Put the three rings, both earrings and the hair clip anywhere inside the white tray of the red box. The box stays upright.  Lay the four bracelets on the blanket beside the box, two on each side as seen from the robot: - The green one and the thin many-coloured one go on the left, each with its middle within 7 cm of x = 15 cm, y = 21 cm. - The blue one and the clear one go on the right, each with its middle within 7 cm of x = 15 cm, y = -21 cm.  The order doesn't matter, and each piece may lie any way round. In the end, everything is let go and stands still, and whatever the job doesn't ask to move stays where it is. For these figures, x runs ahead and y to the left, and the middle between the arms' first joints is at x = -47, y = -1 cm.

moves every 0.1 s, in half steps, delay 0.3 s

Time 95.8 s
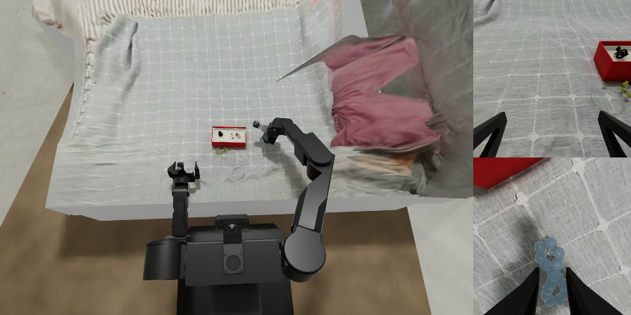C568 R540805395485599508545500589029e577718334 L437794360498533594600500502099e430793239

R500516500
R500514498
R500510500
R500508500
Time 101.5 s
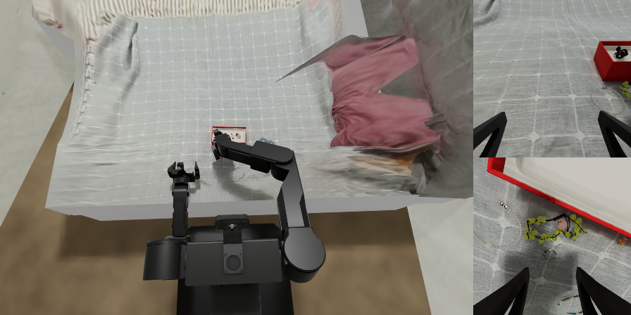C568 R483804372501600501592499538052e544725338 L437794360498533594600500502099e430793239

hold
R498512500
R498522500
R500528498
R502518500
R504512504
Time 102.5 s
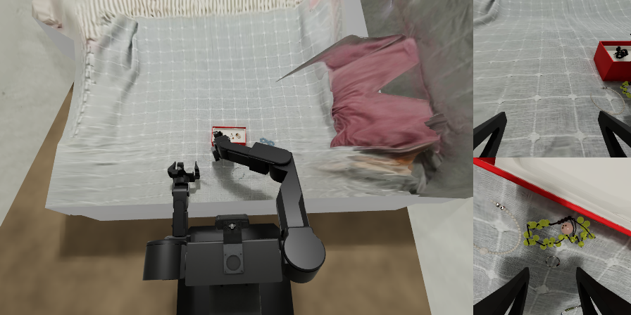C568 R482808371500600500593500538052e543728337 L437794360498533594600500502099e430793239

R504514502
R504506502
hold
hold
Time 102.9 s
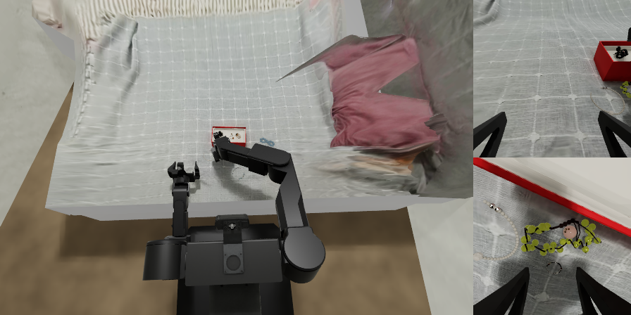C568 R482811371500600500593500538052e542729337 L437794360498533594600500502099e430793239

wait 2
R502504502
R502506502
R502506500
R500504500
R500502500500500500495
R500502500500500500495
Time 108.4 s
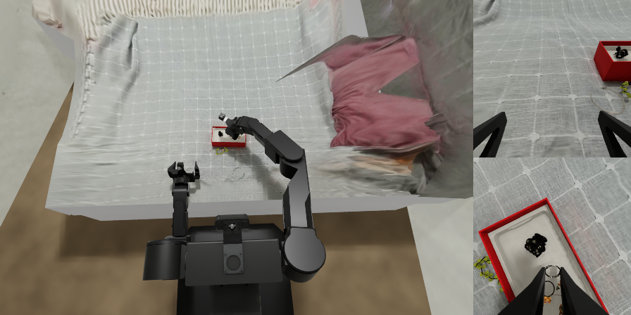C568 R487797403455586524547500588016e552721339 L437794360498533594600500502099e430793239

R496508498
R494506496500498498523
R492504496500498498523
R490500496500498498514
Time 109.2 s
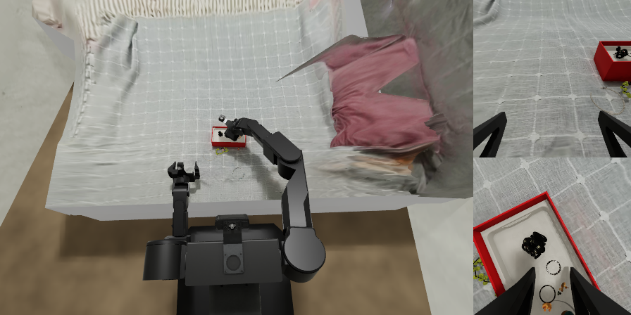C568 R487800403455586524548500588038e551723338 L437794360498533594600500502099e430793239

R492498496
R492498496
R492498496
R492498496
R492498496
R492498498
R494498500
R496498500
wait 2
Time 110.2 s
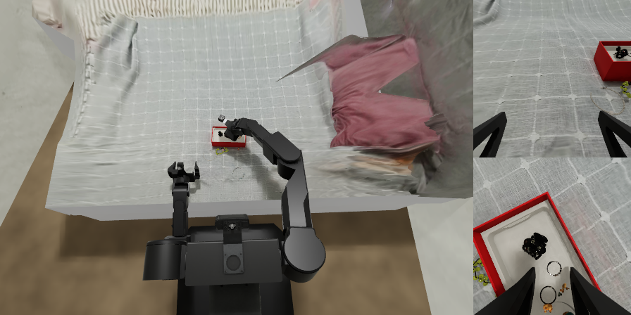C568 R487801403455586524547500588038e550723338 L437794360498533594600500502099e430793239

hold
R500474500 L472492499
R500450500 L444484498
R479436485500502500500 L416478496
R473436477500512500500 L412474496
R460448462498508502500 L432476497
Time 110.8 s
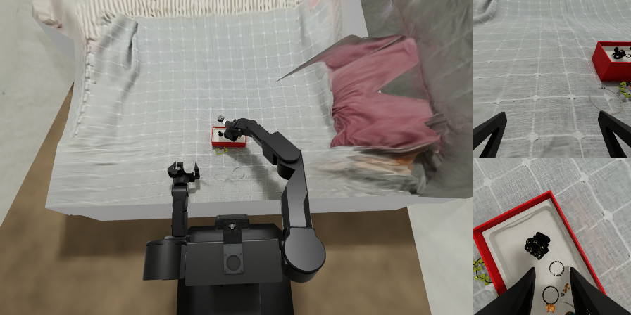C568 R486800402457587523547500588038e551722338 L435794359500534594600499501099e428793238

R446466446496504502500 L438478499
R446472448496510500500 L442478499
R440472443496508502500 L438480499
R437480439496508502500 L458484502
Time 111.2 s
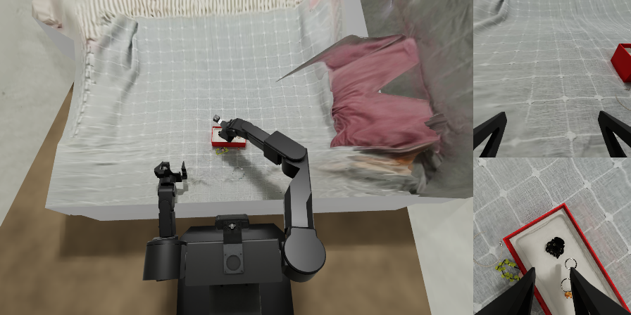C568 R482794397463589525554498584038e554719339 L421791358499534594600499502099e418790237

R429490433494508500500 L482494503
R427496429494506502500 L498500504
R431512427492506502500 L498500504
R445522434492508500500 L498500504
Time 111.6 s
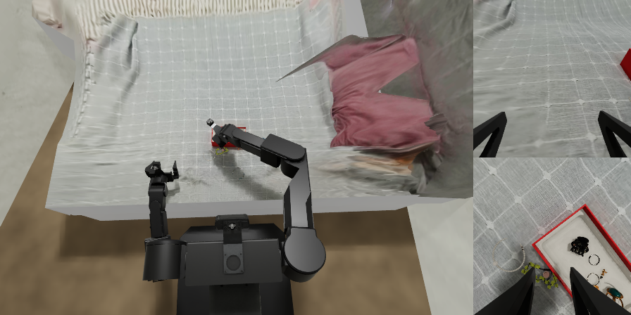C568 R475791389469591528563497578038e553720339 L413788358498533594600500502099e413788237

R450522444494508498500 L498500504
R460516456494504500500 L498500504
R473522469496502500500 L498500504
R489528479496506498500
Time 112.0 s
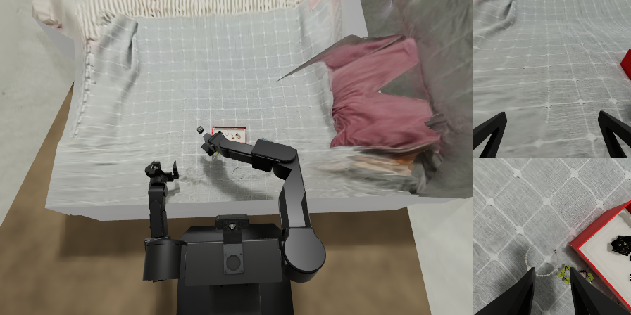C568 R464793378473592528569498572038e545723338 L413788358498533594600500502099e413788237

R493530484496506498500
R491524488
R496520496498504498500
R500518498498506498500
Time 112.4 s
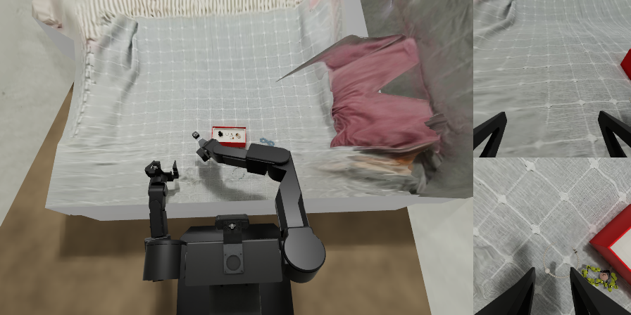C568 R460797373475593526571499570038e541726337 L413788358498533594600500502099e413788237

R498518496496506498500
R496518494
R496516496
R500512498
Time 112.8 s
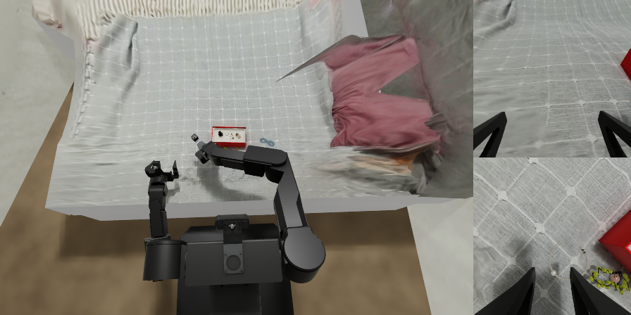C568 R458800371476594526572499569038e538728337 L413788358498533594600500502099e413788237

R502508500
R502506502
R502504502
R502504500
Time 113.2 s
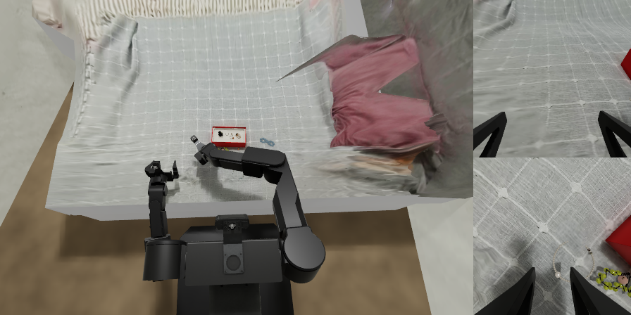C568 R458802370477594525573500569038e537729336 L412788358498533594600500502099e413788237

R502504500
R500504498
R500504498
R502504498
R500504498
R500504498
R500504498
R500504498
R500516500
R500526500
R502530498
R502520500
R500512502
R500512504
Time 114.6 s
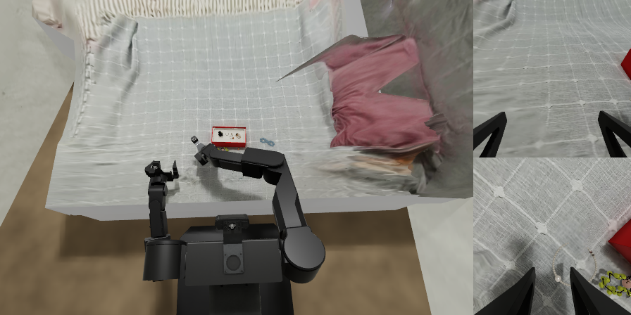C568 R458805371477594525573500568038e536730336 L412788358498533594600500502099e413788237

R500518500
R502520500
R502518500
R502512502
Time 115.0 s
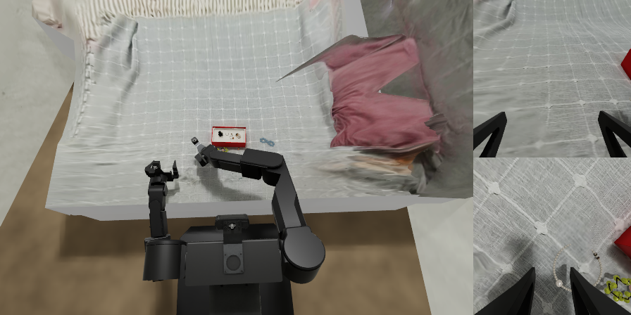C568 R457808371477594525573500568038e535732335 L412788358498533594600500502099e413788237

R502508504
R502502504
hold
hold
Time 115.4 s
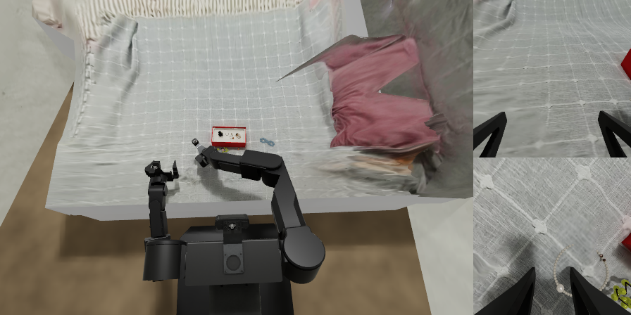C568 R458811370477594525573501568038e535734335 L412788358498533594600500502099e413788237

hold
R502502502
R502504502
R500504502500502500495
R502504500500502500495
R500502500500500500492
R498500500500500500492
R500500500500500500492
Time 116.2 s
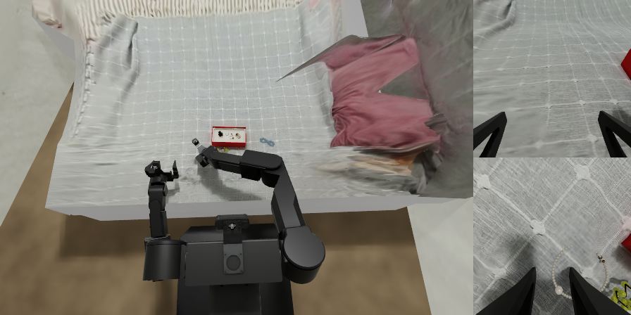C568 R458811371477594525574500568035e535734334 L412788358498533594600500502099e413788237

R500500500500500500492
R500500500500500500492
R500500500500500500492
R500500500500500500493
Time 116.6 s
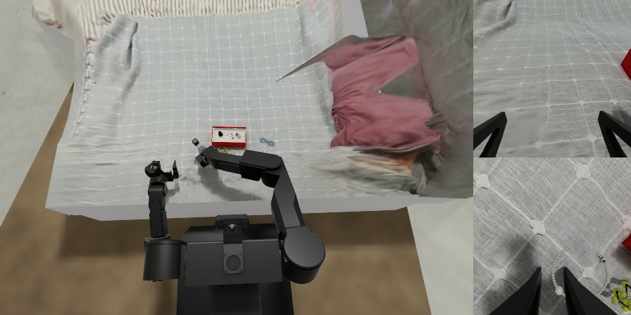C568 R458811371477594525574500568023e535734334 L412788358498533594600500502099e413788237

R500500500500500500494
R500500500500500500495
R500500500500500500495
R500500500500500500495
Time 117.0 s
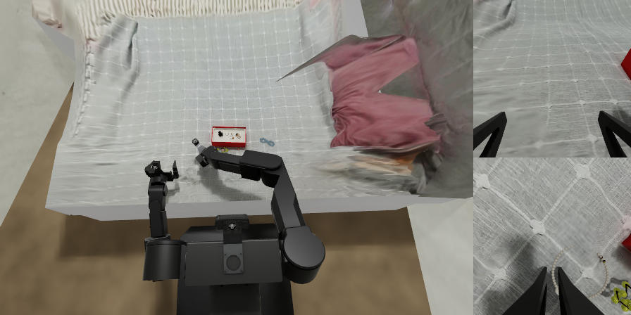C568 R458811371477594525574500568011e535734334 L412788358498533594600500502099e413788237

hold
hold
hold
R500500500500500500506
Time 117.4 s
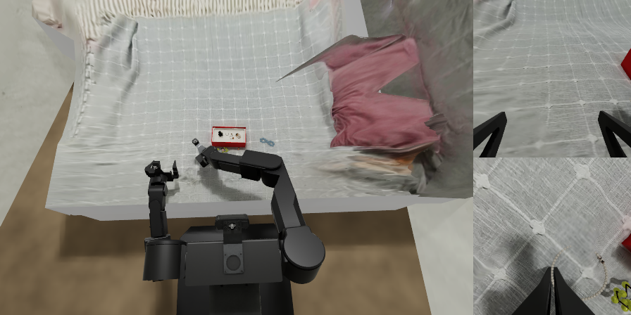C568 R458811371477594525574500568003e535734335 L412788358498533594600500502099e413788237

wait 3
R500476500
R500452500
R498412502
R499380512
R519366527504504504500
R535372528504506504500
R553410530502508504500
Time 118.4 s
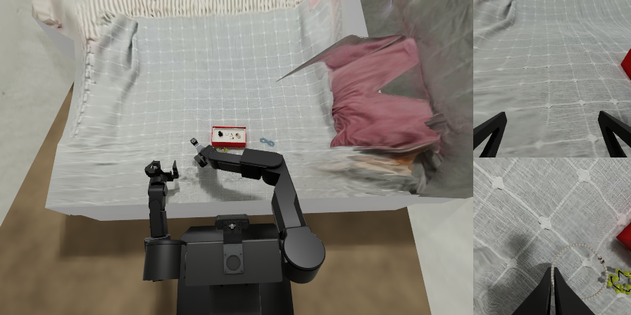C568 R458803369479595524573499568003e536730336 L412788358498533594600500502099e413788237

R563442535502508504500
R569462535500510502500
R547470524500508502500
R545470530502508502500
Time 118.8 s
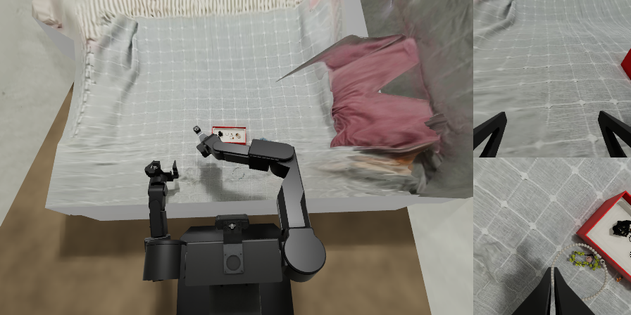C568 R464785375479594527576498565003e544719339 L412788358498533594600500502099e413788237

R553478530500508504500
R572480539500512502500
R560480537502512502500
R551482532502510502500
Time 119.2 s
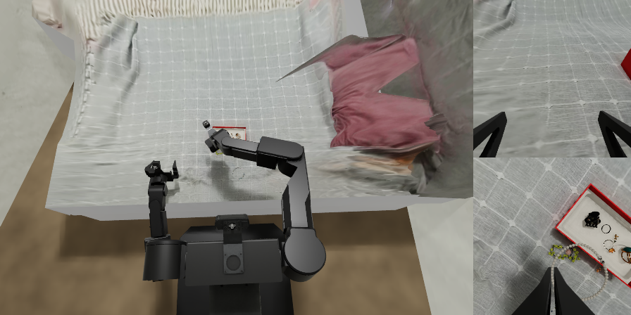C568 R474783379481594528580499560003e552717339 L412788358498533594600500502099e413788237

R553484534500510504500
R570488543500512502500
R564488541502512502500
R562492541502514502500e538502492
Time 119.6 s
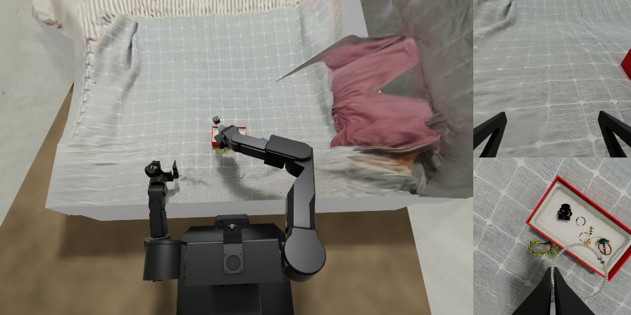C568 R484783384483594528583499556003e559716339 L412788358498533594600500502099e413788237

R560492539502512502500
R576502545500516502500
R567508535500514500500
R565510533500514502500
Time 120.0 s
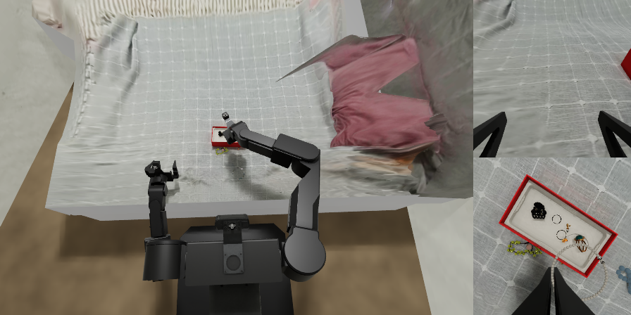C568 R494782390483594529586499551003e566716338 L412788358498533594600500502099e413788237

R561510533500512502500
R580514542500516502500
R567510533500514502500
R565512531500514500500
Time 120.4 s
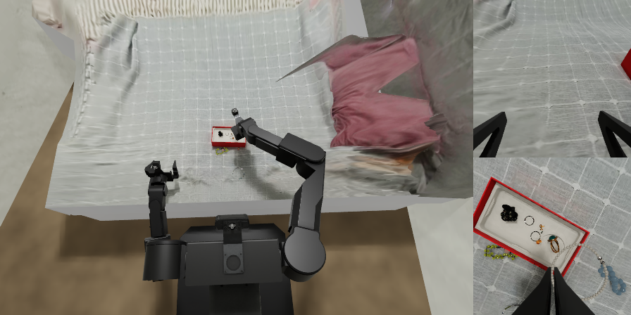C568 R504784396485594531589499546003e570717336 L412788358498533594600500502099e413788237

R561516533500512502500
R574522539498514502500
R569516531498514502500
R563524529500514502500
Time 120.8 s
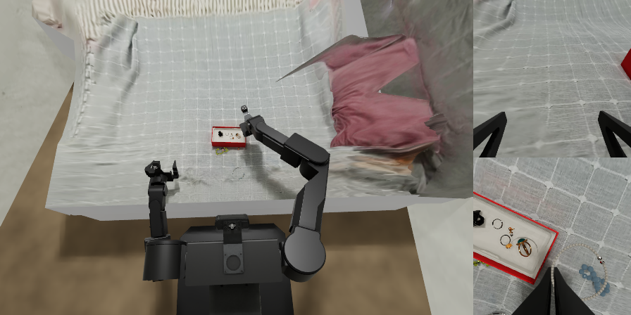C568 R515787401487594532591498541003e574718335 L412788358498533594600500502099e413788237

R555536526500512502500
R561550525498514502500
R545536518498512502500
R526534511498508502500
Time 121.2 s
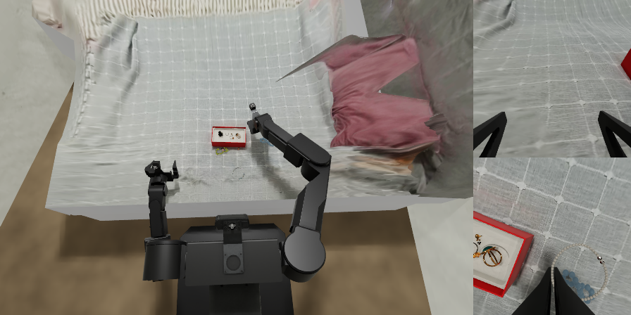C568 R525792407489594533593498536003e576719334 L412788358498533594600500502099e413788237

R506532508
R500538504
R500534500
R504524504
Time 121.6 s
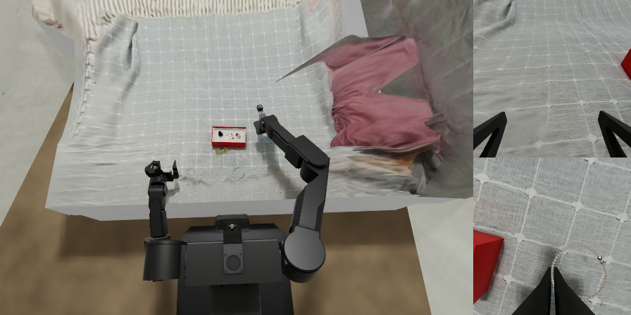C568 R533800410491594533595498531003e575723334 L412788358498533594600500502099e413788237

R504518504
R500516502
R498516500
R496516500
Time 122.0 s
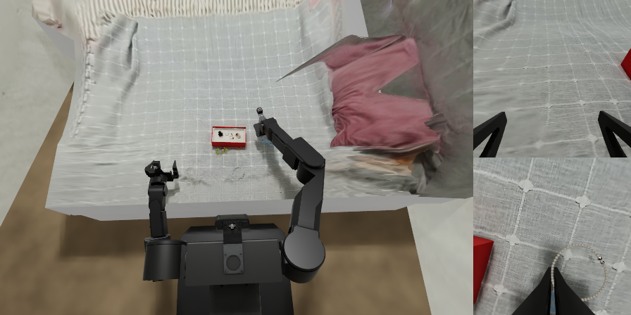C568 R533806410491594533595499531003e572726334 L412788358498533594600500502099e413788237

R498512502
R498510502
R498506502
R498504500500502502523
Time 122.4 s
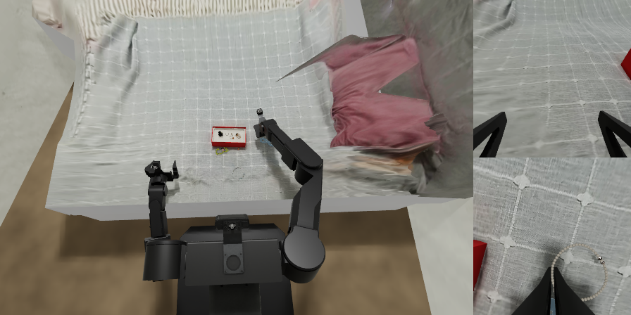C568 R533809410490594533595499531003e571728334 L412788358498533594600500502099e413788237

R498502500500502502523
R498500500500502502515
hold
hold
